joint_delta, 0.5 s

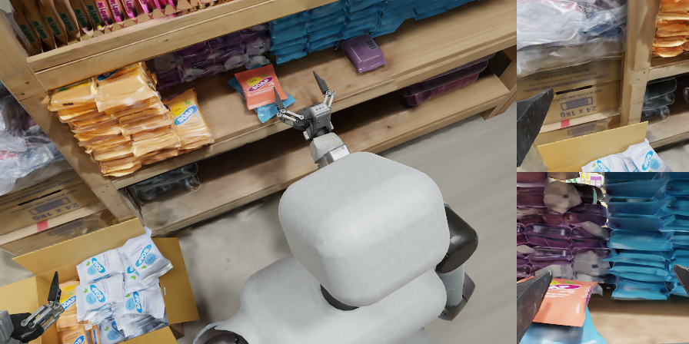R joints -80 75 16 142 0 -22 25, 465 -207 650, 97 -11 20, -13 -99 10, 100. L joints 129 -53 -124 -119 -67 32 56, 300 455 686, 89 -37 -26, -39 -92 -2, 101. Camera -57 180 1458, 39 -22 -90, -49 -87 0

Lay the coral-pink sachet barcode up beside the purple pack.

R560526353499481426625501
